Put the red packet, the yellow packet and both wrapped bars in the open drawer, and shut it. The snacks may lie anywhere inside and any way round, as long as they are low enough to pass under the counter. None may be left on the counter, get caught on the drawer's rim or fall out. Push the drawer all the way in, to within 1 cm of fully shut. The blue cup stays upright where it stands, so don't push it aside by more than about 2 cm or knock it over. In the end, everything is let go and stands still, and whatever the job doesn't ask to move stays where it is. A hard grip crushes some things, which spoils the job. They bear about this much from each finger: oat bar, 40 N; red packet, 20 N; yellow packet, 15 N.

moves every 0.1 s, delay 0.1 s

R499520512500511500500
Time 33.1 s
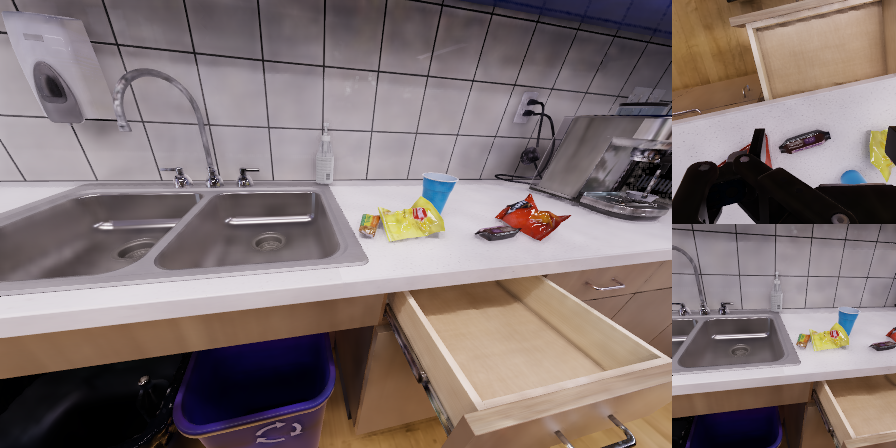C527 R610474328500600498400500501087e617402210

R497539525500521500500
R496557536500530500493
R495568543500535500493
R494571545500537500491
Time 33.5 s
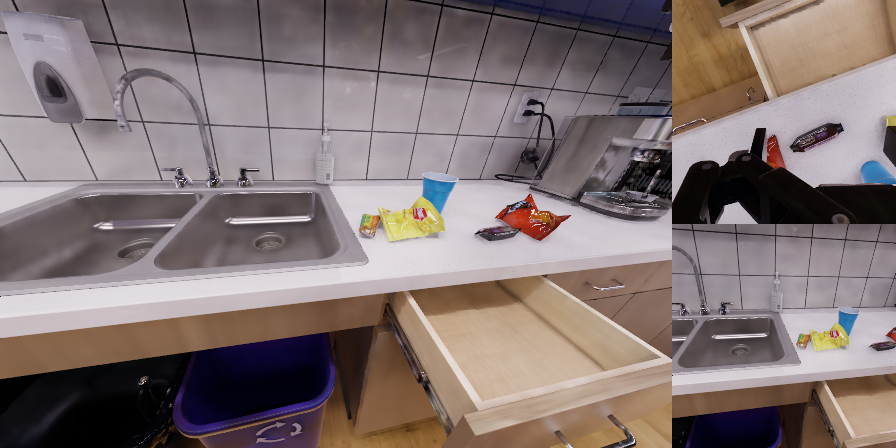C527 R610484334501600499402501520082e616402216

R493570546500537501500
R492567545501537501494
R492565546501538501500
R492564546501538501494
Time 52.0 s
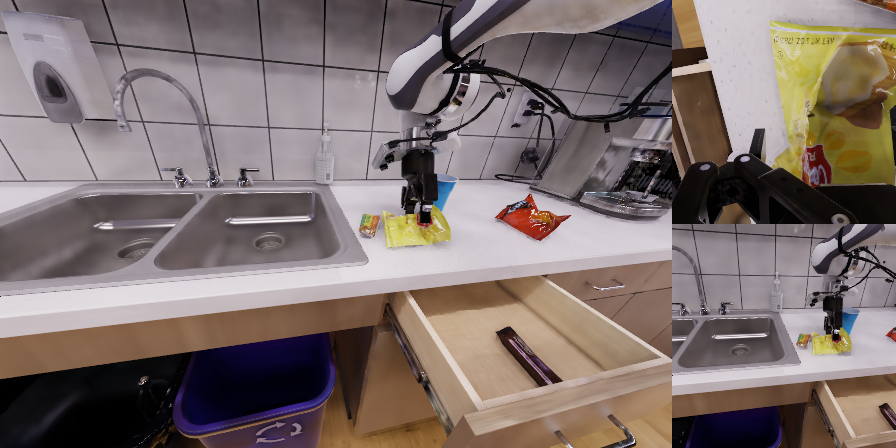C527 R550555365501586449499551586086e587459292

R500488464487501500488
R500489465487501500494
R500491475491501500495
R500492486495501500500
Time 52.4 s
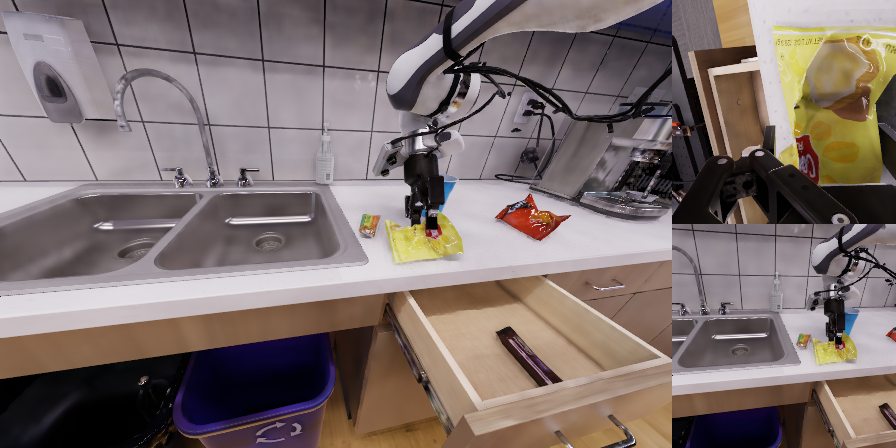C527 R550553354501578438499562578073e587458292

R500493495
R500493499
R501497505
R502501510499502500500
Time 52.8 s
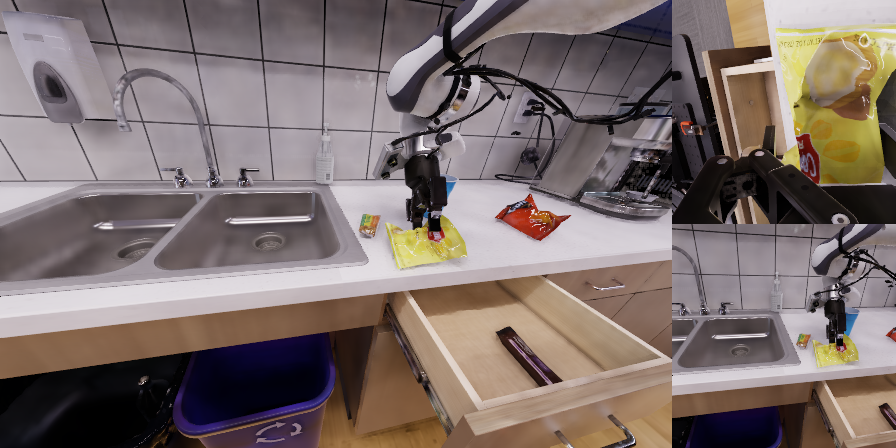C527 R551553352501576435499565576073e587458292

R502501508
R500503506498501500500
R499505499
R498507493498500499500
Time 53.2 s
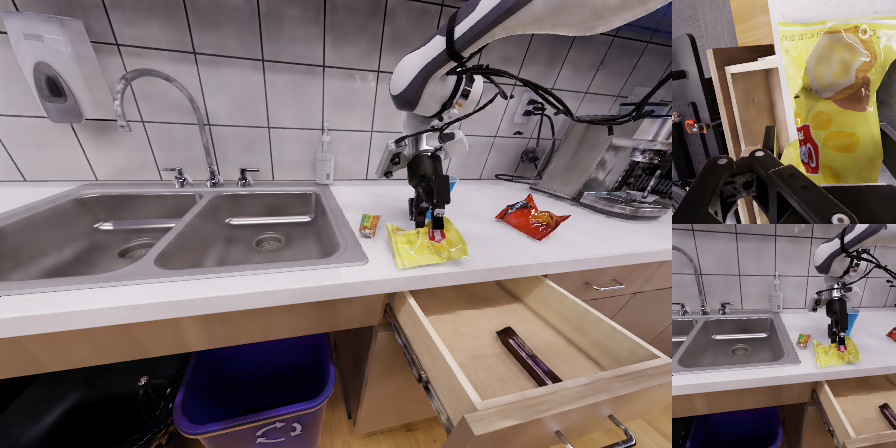C527 R552552352500575434499566575073e588458293

R498506494
R498505496
R499503500
R499502502
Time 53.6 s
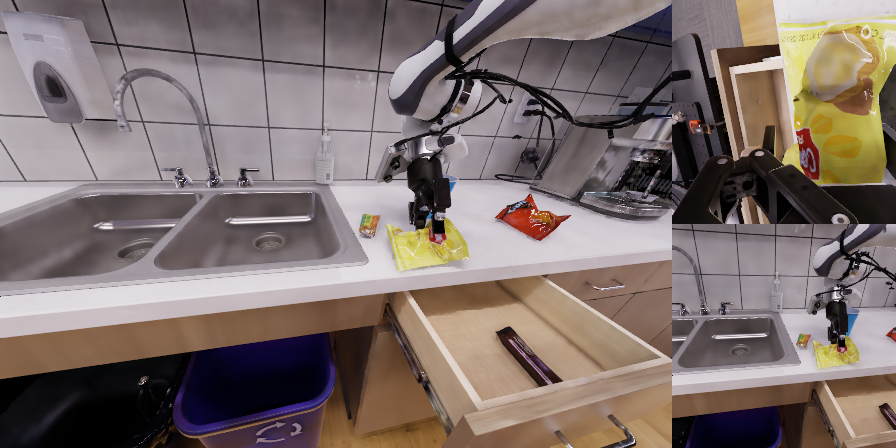C527 R552554350500574432499568574073e588458293

R499501502
R499501502
R499501502
R499501502
R499501502
R499501502
R499501502
R499501502
R500501503
R500501503
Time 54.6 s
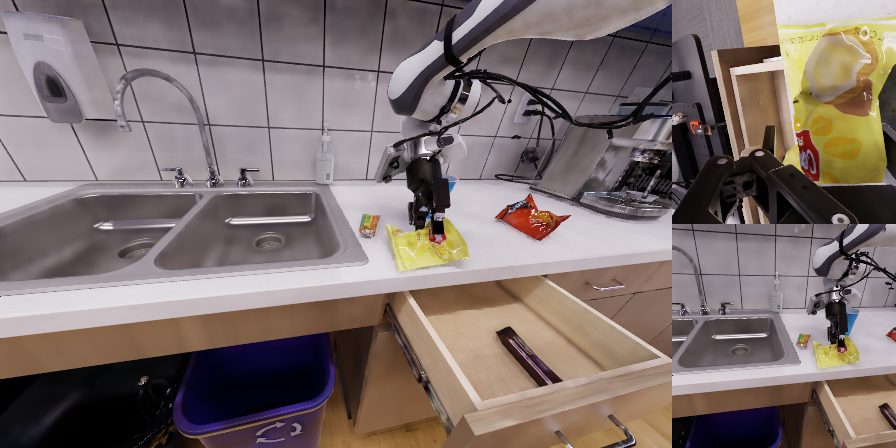C527 R551554349501574432500568574073e588458293

R501501503
R501502503
R501502502
R501502502
R500502502
R500502501
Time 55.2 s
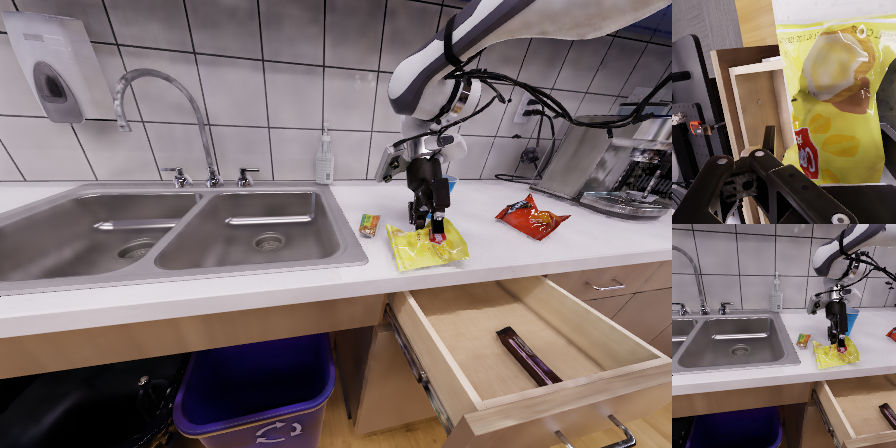C527 R551554350501574433500567574073e588458293

R499502501
R500502501
hold
hold
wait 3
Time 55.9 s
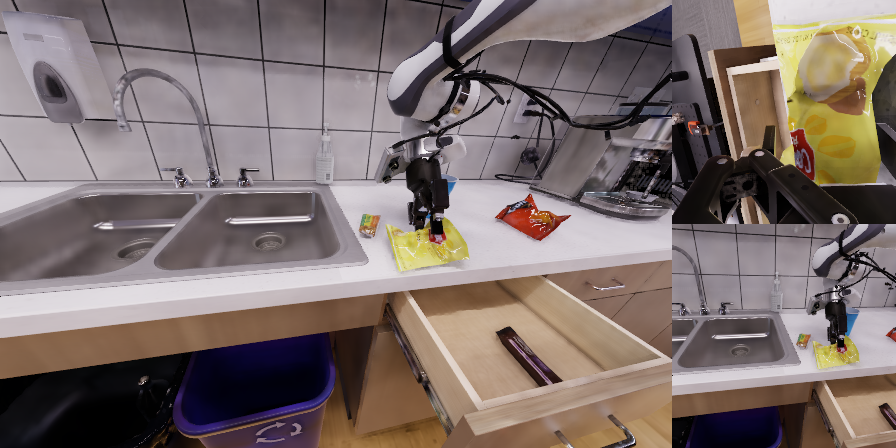C527 R551554350501574433500567574073e588459293

hold
R500500499500500500482
R500500499500500500482
R500500499500500500484
R500500499500500500494
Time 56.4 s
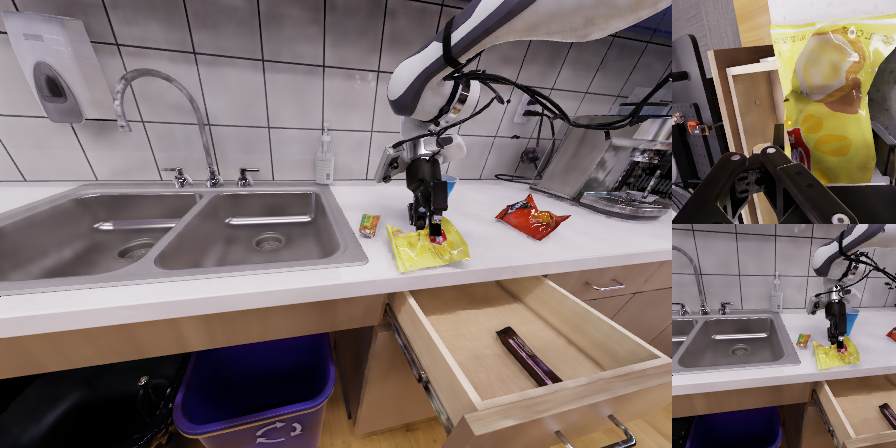C527 R551554350501574433500567574058e588459293

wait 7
R501490494
R502480488
R504470483
R505461479
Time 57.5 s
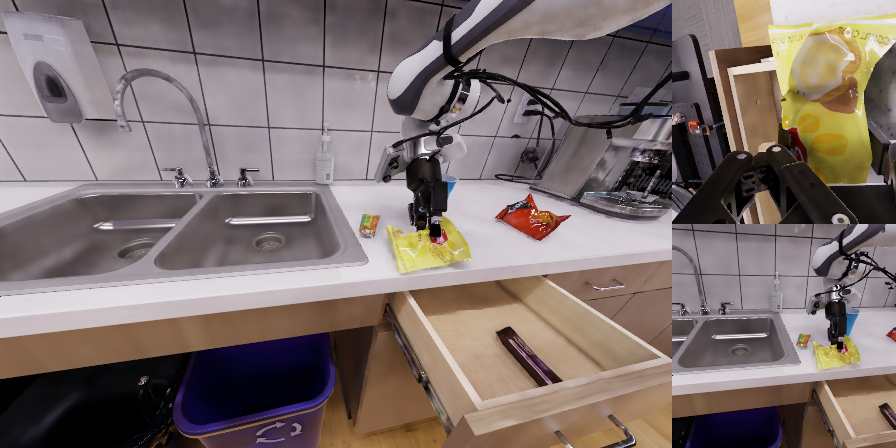C527 R551553350501574433500567574055e588457292

R505466482
R504476485
R504486489
R503494491
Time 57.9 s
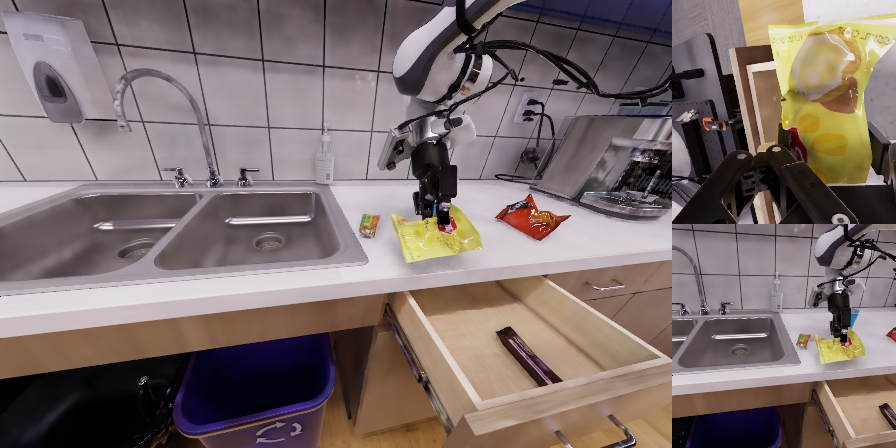C527 R552545347501574433500567574055e588450289

R503497493
R502497494
R501495496
R501494498
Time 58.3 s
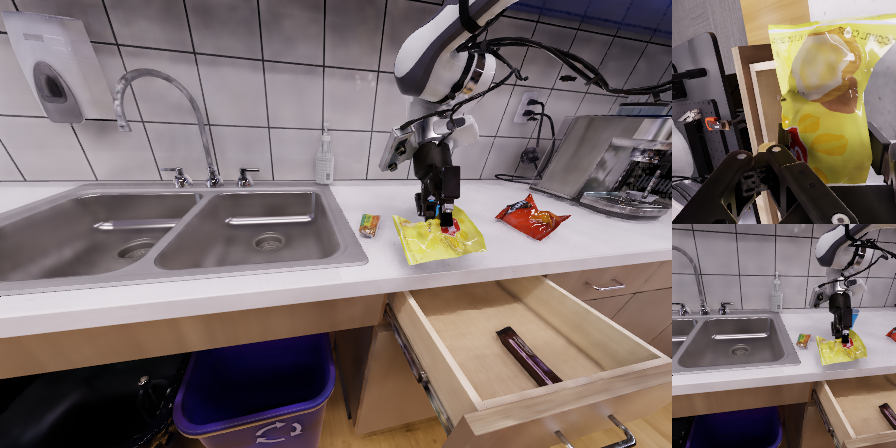C527 R552545345501574433500567574055e589448289

R500495499
R500498500
hold
R499502500
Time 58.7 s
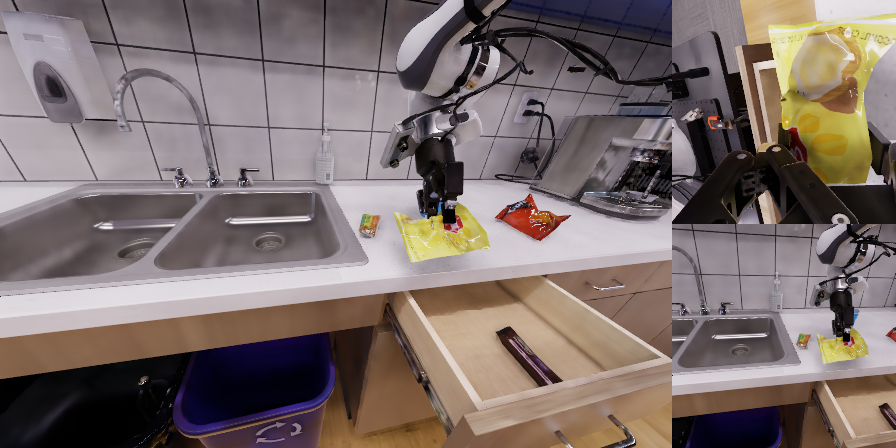C527 R553543345501574433500567574055e589446288

R499502501
R499502501
R499501501
R499501501
R499501501
R499501501
R499501501
R499501502
R500501502
R500501502
R500501502
R499501501
R499501501
R512498494501489502500
R524495487502478504500
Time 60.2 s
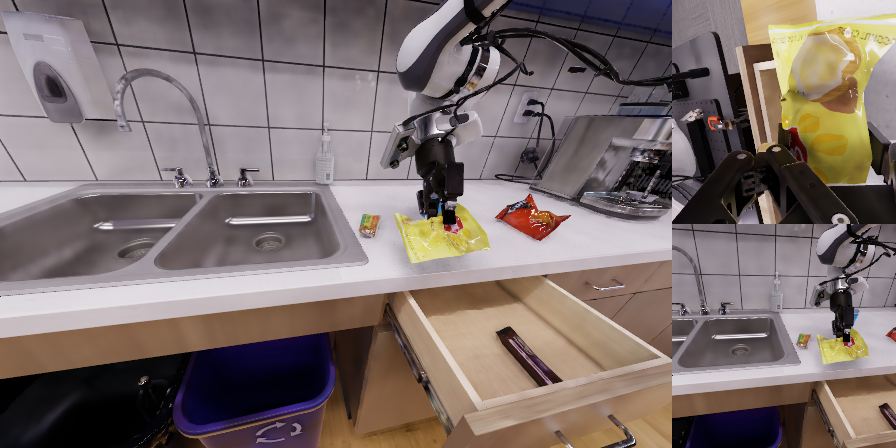C527 R553544344501574433499567574055e589446287

R537493480503468504500
R546489473504463503500
R550486469505461503500
R552485466505460503500
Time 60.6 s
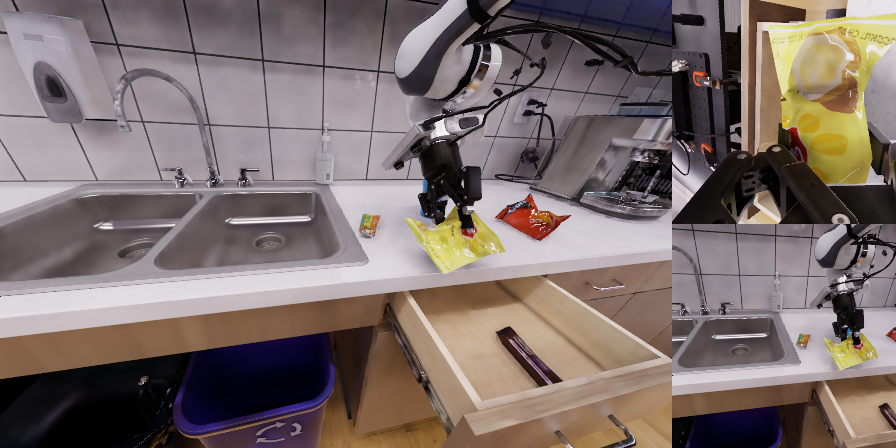C527 R560545342514576437475565572055e588442285

R554486464505459503500
R555489463505459504500
R555492464505459504500
R555494464505459504500
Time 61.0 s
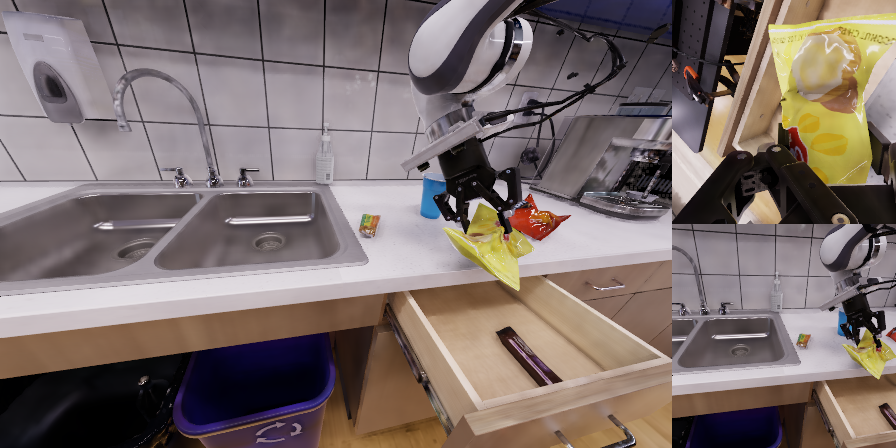C527 R573543337533580449446560559055e590429275

R554495465505458504500
R553496465505458505500
R552496466505458505500
R552496466505458505500
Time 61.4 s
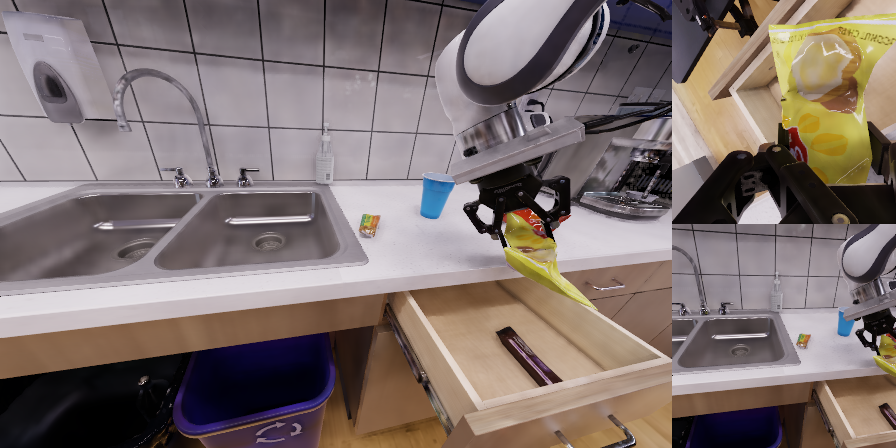C527 R587545332545583467425555536055e595418264

R552496468505458505500
R552497469505458505500
R549506473504462505500
R546515477504467505500
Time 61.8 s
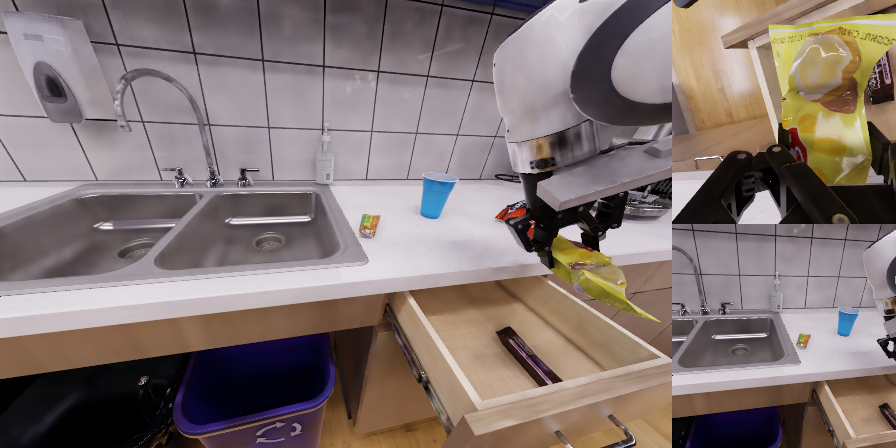C527 R601547326549586489414550506055e602410252

R531528487503477503500
R518538497502486502500
R505542504501492501500
R499546509501495500500
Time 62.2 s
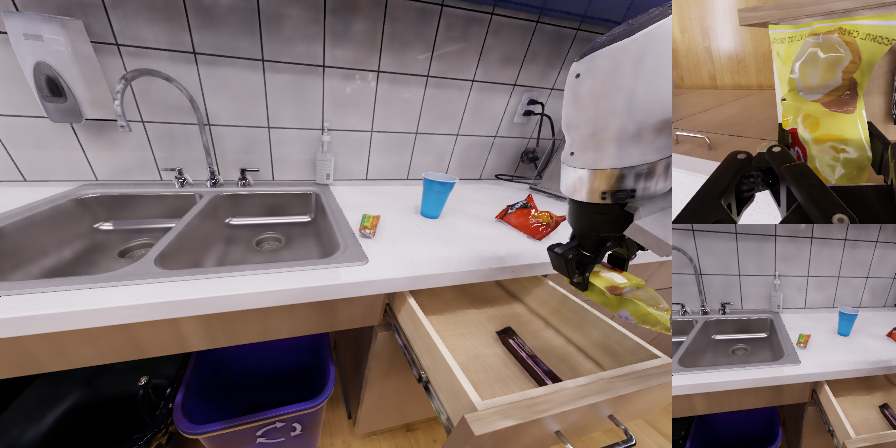C527 R611555323547588501412546489055e606408250

R498545509501496499500
R498543509501497499500
R499540507
R499537506
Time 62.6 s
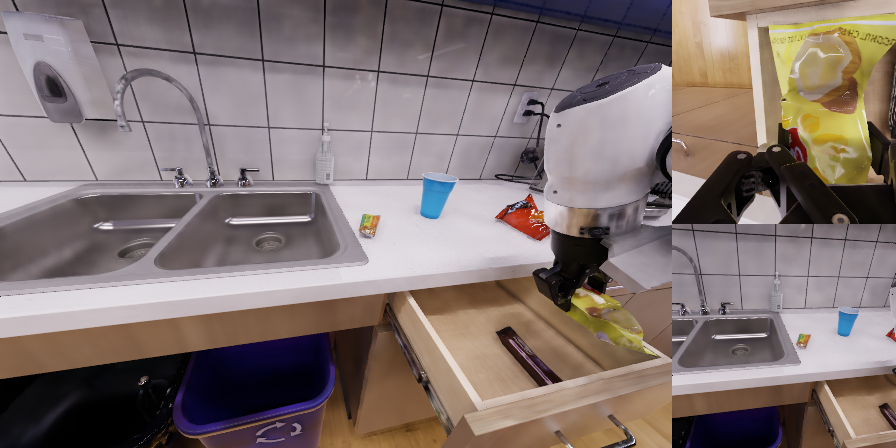C527 R611567324546589501412546487055e603413260

R498535506
R498535505502498499500
R497534505502498499500
R496533504502498499500
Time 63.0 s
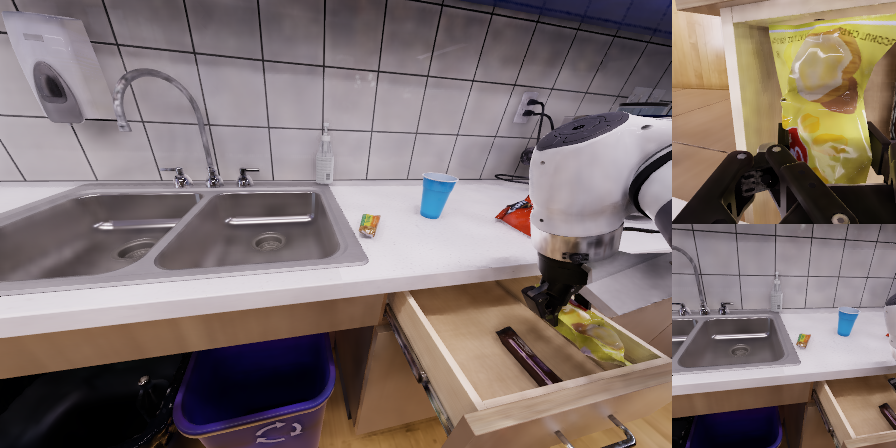C527 R612577324546589501412546487055e601419268

R496532504502498499500
R495531504502497499500
R495522503502497500500
R495513503502497500500
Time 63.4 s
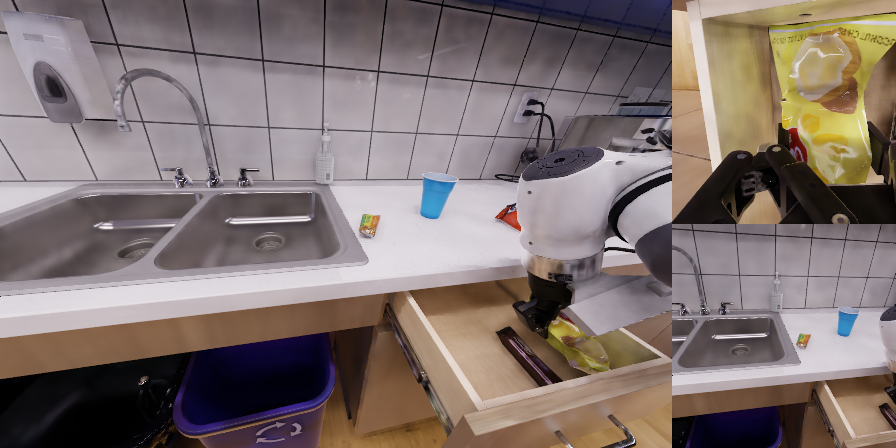C527 R612586324547588501413547487055e598425274

R495506503502498500523
R495501503502498500523
R495499502502497500521
R495499501502497500512
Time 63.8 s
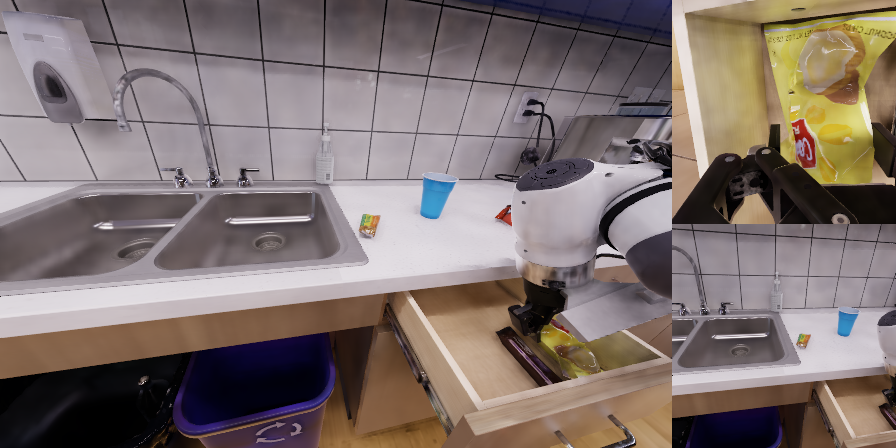C527 R612589325547588501413547487070e597427276

R496500500
R497500499
R498500498
R499500497
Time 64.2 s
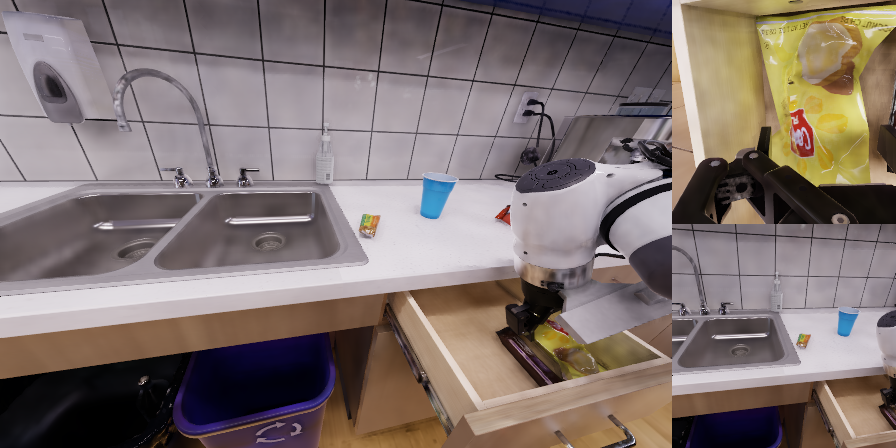C527 R611589326547588504413547486078e597427276

R500500497
R500500497
R500500498
hold
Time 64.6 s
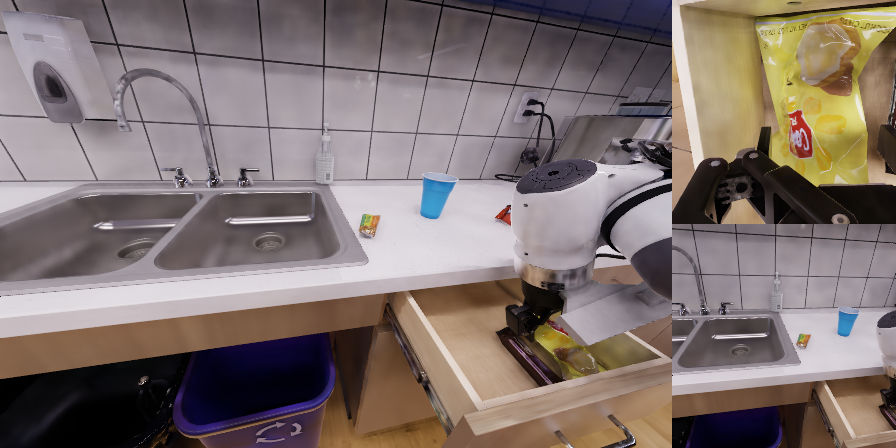C527 R611589325547588504413547486078e597427276

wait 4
R490484498
R480469496
R471453494
R467440491
R467428491499503502500
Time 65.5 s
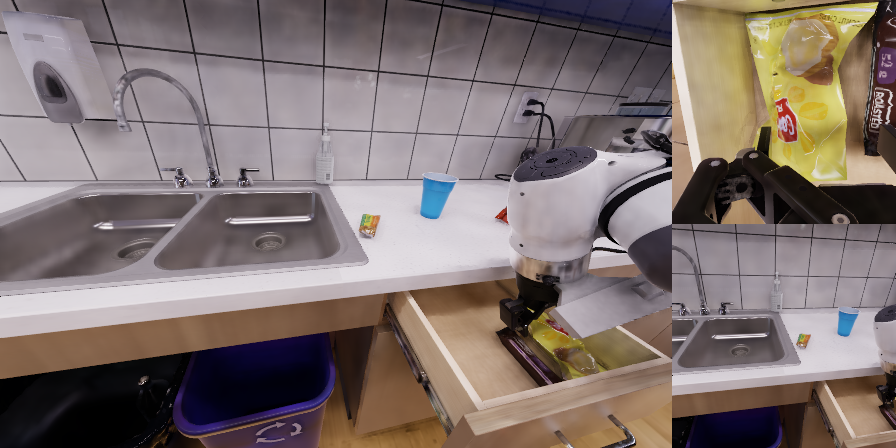C527 R605584326546589505412546487078e597424272

R468422491499505505500
R466424498498507507500
R463428504498507508500
R456443515498508509500
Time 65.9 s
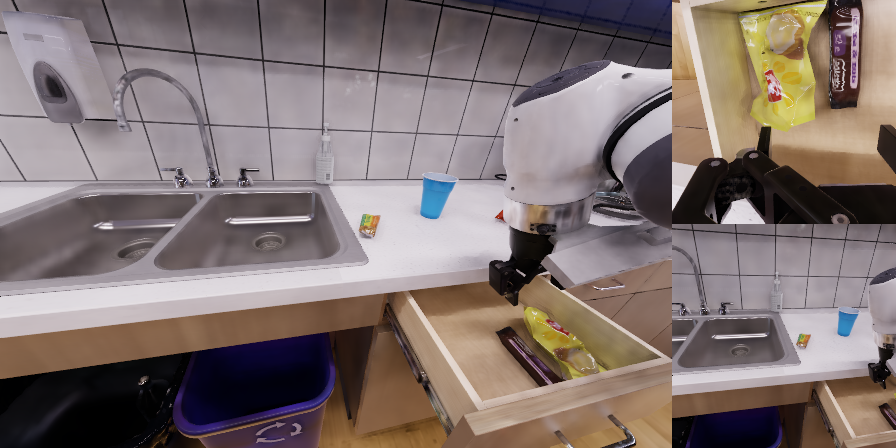C527 R593565327540591505409541492078e599414260

R450457524498508509500
R445472534497508509500
R442483541496508509500
R439490545496508510500
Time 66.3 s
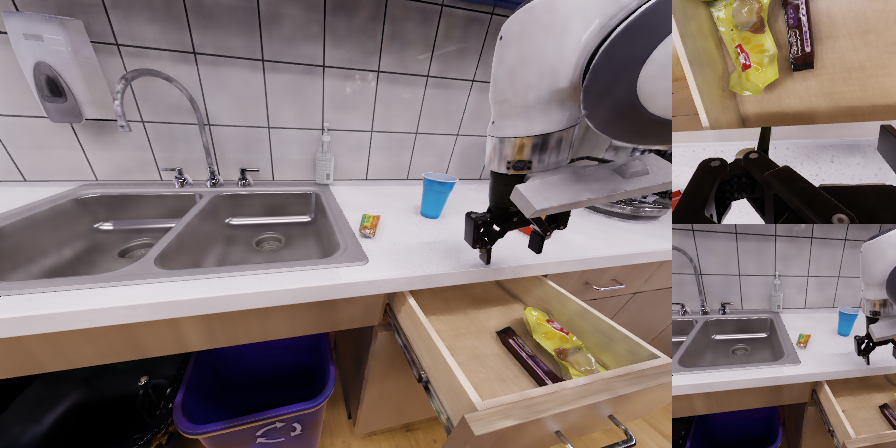C527 R578551335531595505405531501078e600410253

R437496547496508510500
R436499548495508510495
R435499548495508510495
R433498549495508510494
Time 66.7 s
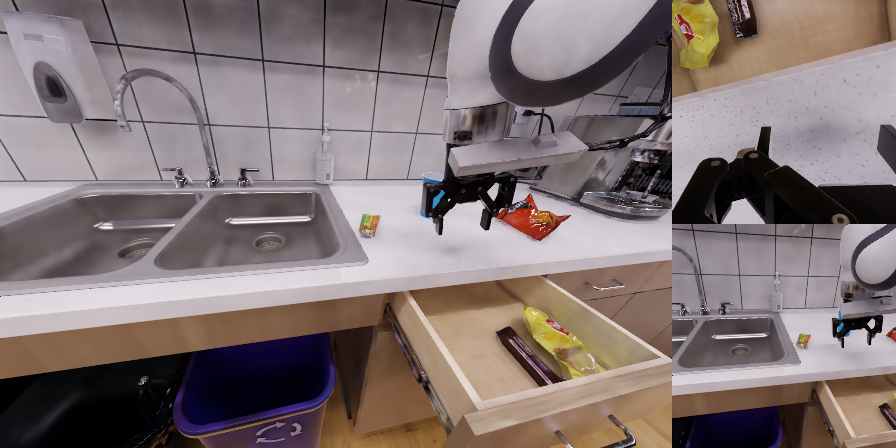C527 R562546348521598504403521510076e596415260

R432498549495508511500
R431498549495508511500
R430498548496509511500
R430498548496509511500
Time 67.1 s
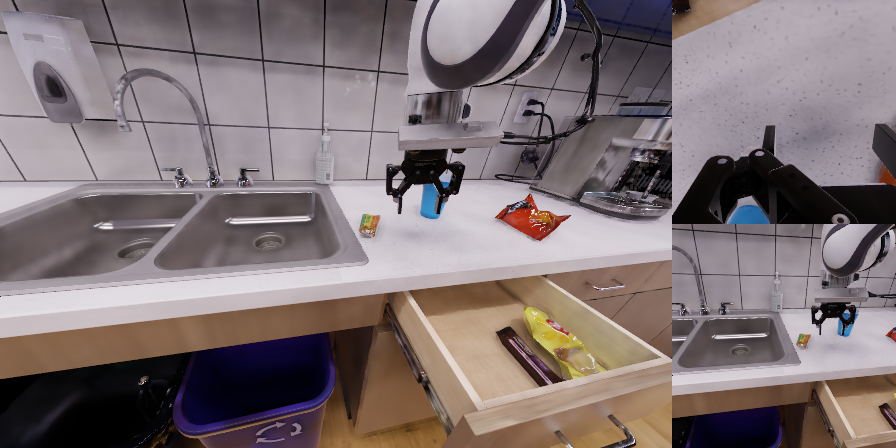C527 R544544363511599504402510517073e592423269

R429498548496510511500
R447501534495507509500
R465504521495504506500
R480506509494502503500
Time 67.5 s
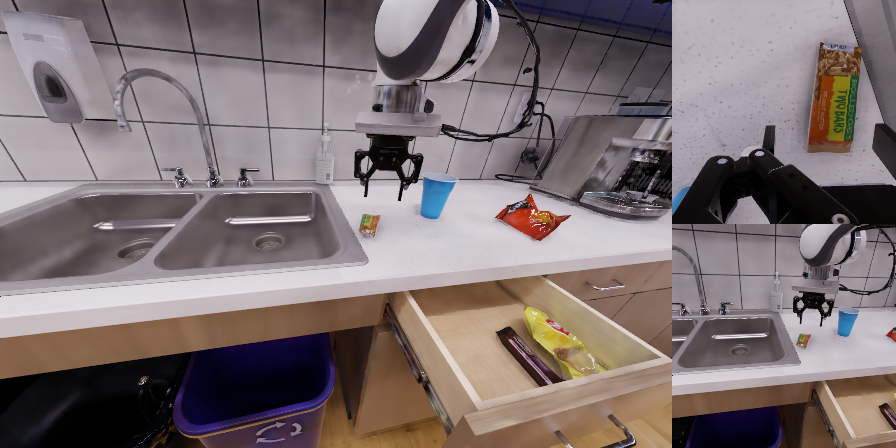C527 R528542375503600505403501524073e587432277

R488505501494502502500
R490503498494501502500
R490502496495501502500
R492501497496500502500
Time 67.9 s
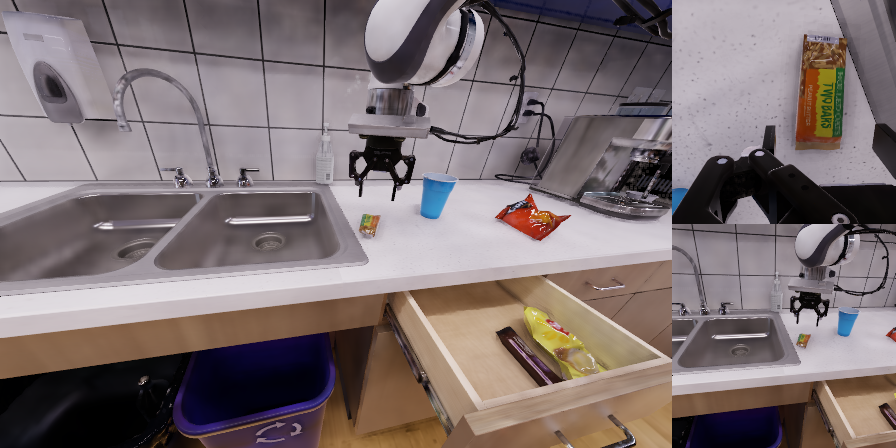C527 R526543377501600503403501525073e585436280

R495501498
R498501499
hold
hold
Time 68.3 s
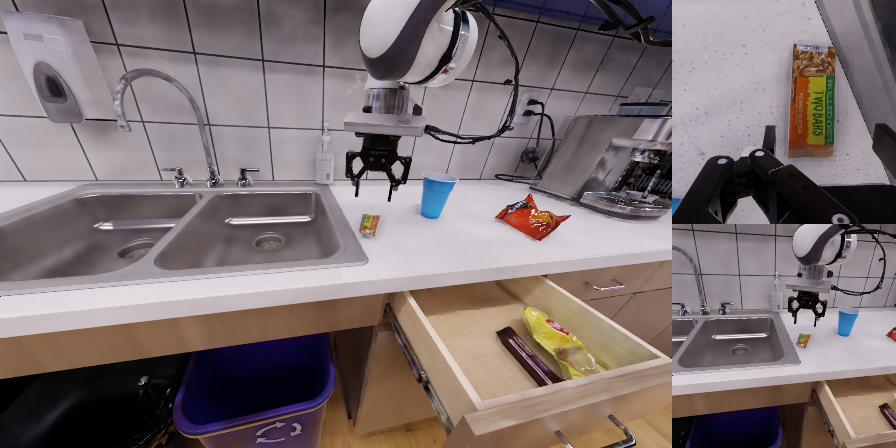C527 R524543377500600500403500526073e585437281

hold
R502499500
R502499500
R502499500
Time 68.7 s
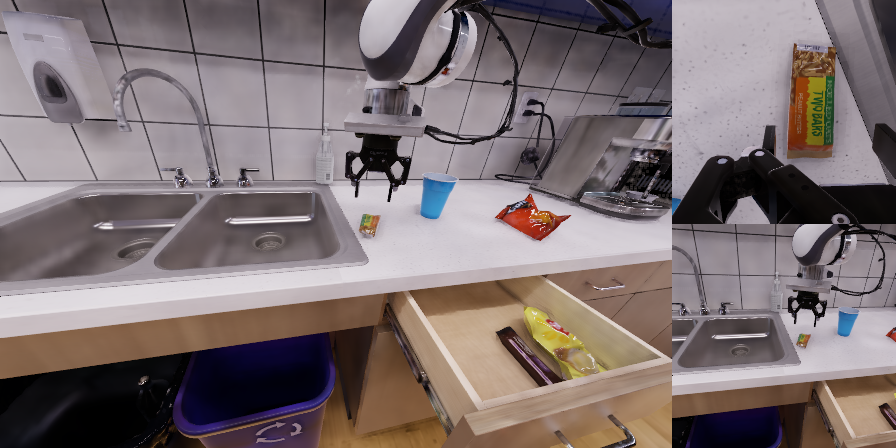C527 R524543377500600500403500525073e585438281

R502499500
R502499500
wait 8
R499512498500502500500
R498526497500504500500
R498537497500504500500
R497546500501504500500
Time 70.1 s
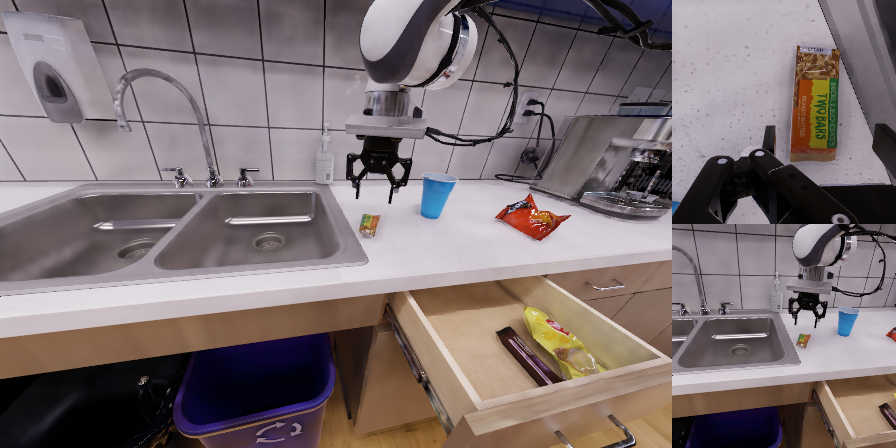C527 R525545376500600499403501526073e585438281

R497549503502503500500
R497549504502503500500
R496535505503503500500
R496522505503503500500
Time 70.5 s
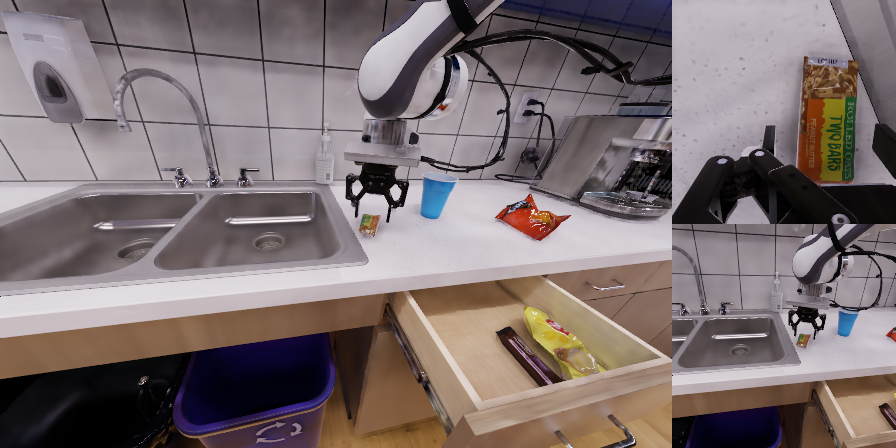C527 R525557375500600497404501527073e584442283

R496511505503502500500
R496505505503502499500
R496502505503502499500
R496501505503502499500
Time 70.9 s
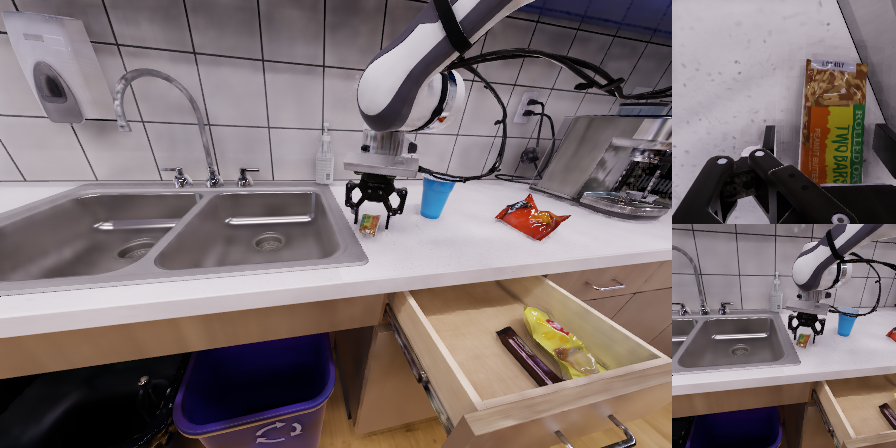C527 R525560375500600497404500527073e583444284

R496501505503502499460
R498501505502501499460
R498501505502501499460
R499501505502501499467
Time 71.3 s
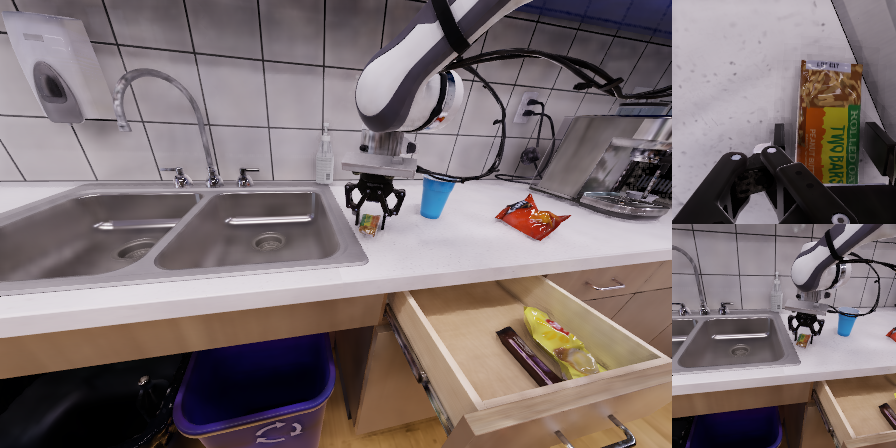C527 R524560375500600498404500528055e583444284

R499501504502501499476
R499502504502501499486
R499502503502501500492
R499502502501500500492
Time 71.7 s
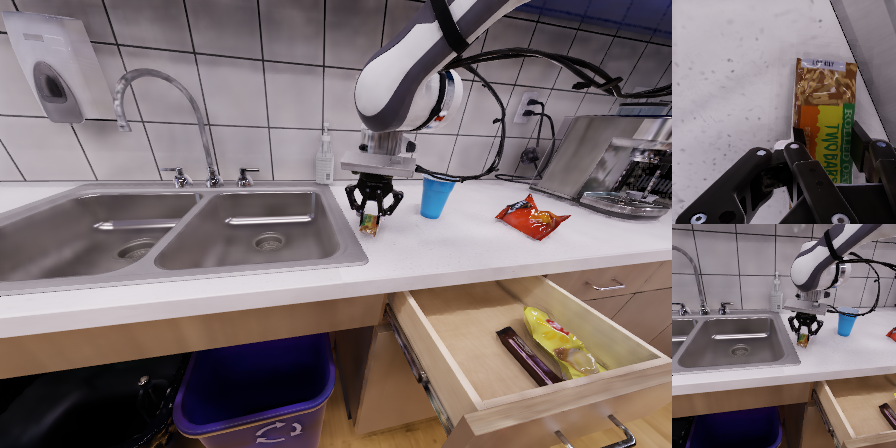C527 R524560376500600499404500529035e582444284

R500502501501500500492
R501502500
R501502500
R501502500
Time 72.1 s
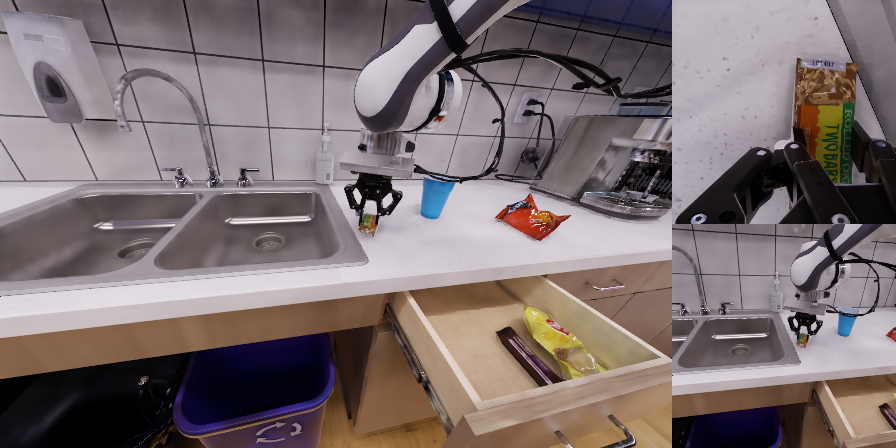C527 R524560376500600500404500529035e582444284

R501502500
R501502499
R501502499
R501502499
R501502499
R501502499
R501502499
R501502499
R501502499
R502487493
R502472487
R510462476500499500490
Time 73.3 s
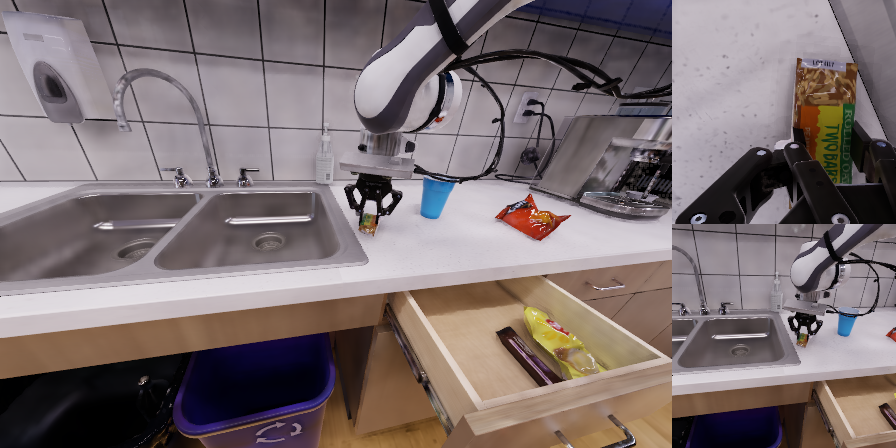C527 R524560376500600501404500529035e582443283

R516453466500498500490
R531459451499495499490
R545470440499492498490
R555481433499490498490
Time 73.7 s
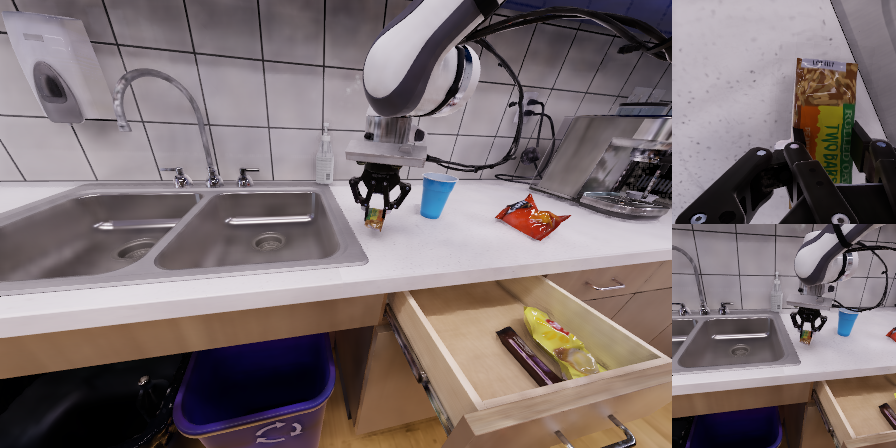C527 R527553370501600501404501527035e585435279

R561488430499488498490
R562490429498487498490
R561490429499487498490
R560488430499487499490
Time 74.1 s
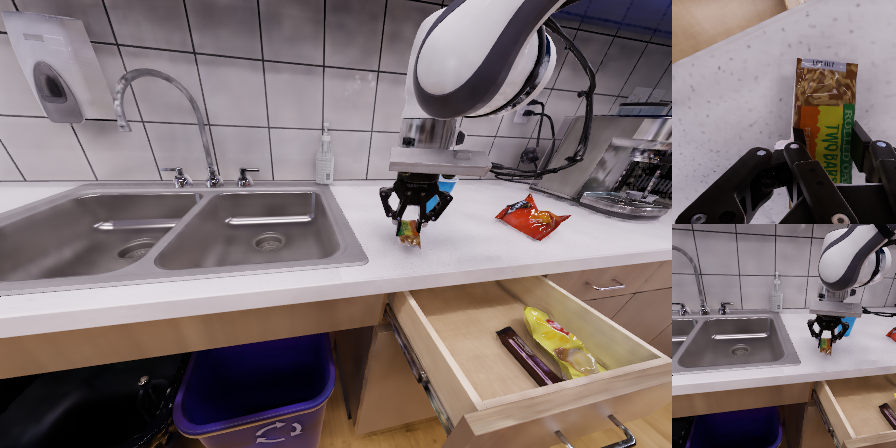C527 R543554353505600499402505518035e592423269

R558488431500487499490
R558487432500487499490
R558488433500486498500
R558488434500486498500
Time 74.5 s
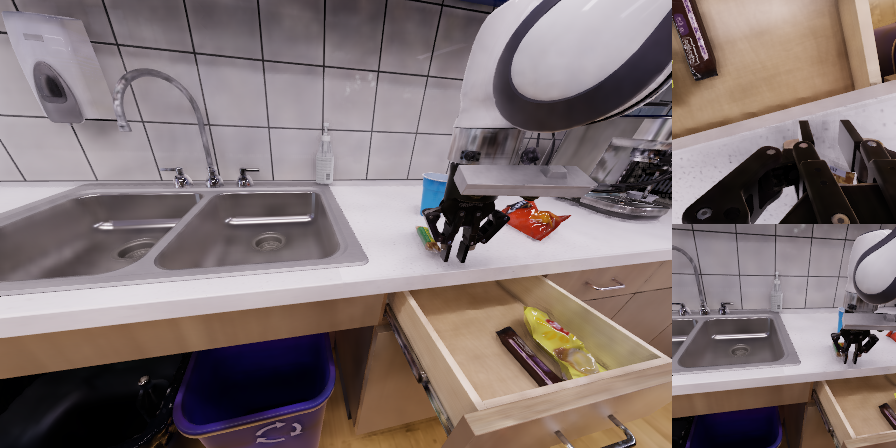C527 R560556335507600498400507507025e598413259

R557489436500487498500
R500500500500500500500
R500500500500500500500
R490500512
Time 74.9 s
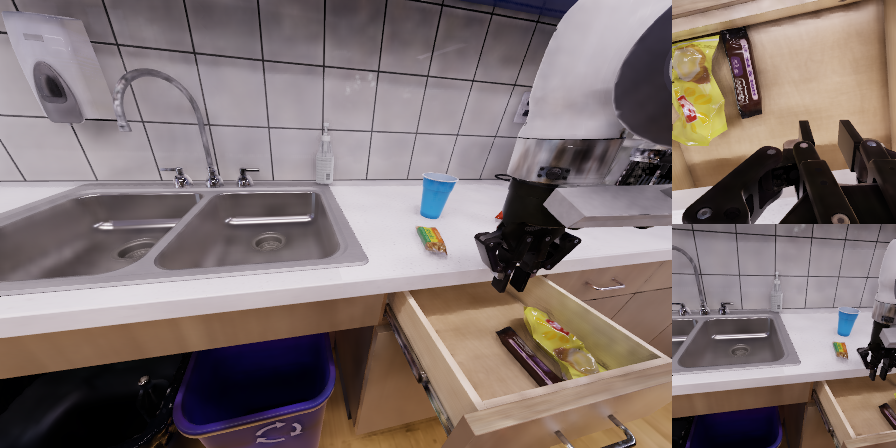C527 R572556321509600497400509499025e603408249

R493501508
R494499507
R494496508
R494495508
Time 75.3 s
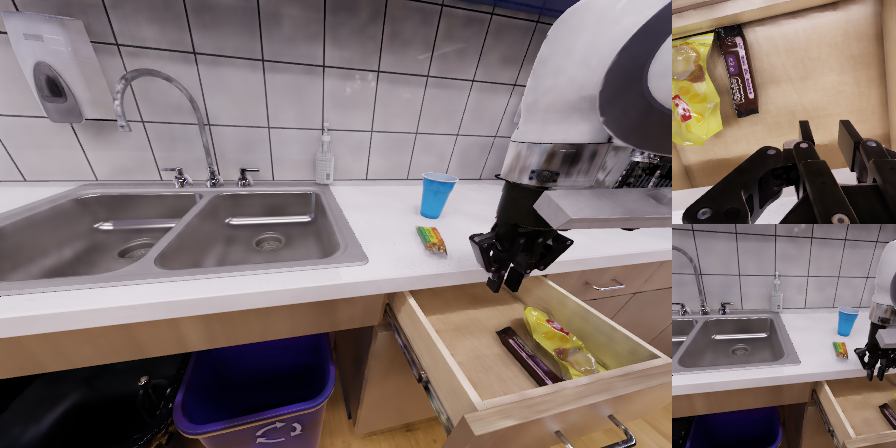C527 R571558322509600496400509500025e602409251

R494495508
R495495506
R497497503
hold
